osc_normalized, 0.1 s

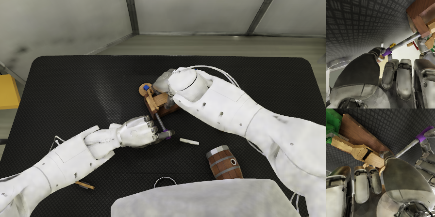R 557 53 51, -1 -2 -100, -90 -44 2, 39, tips -43 -74 200, -40 -119 200, -18 -77 99, 1 -78 93, 19 -85 82. L 422 44 53, 32 -67 -67, 29 -60 74, 16, tips -43 86 193, -43 110 195, -21 74 101, -1 77 95, 18 83 84. Camera 176 52 786, 42 0 -91, 1 -100 0

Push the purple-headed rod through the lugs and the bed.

[0.000, 0.000, 0.000, 0.000, 0.000, 0.000, 1.00, 0.000, 0.000, 0.000, 0.000, 0.000, 0.000, 0.000, 0.000, 0.000, 0.000, 0.000, 0.000, 0.000, 0.000, 0.000, 0.009, 0.003, 0.000, 0.000, 0.000, 0.000, 0.84, 0.000, 0.000, 0.000, 0.000, 0.000, 0.000, 0.000, 0.000, 0.000, 0.000, 0.000, 0.000, 0.000, 0.000, 0.000]
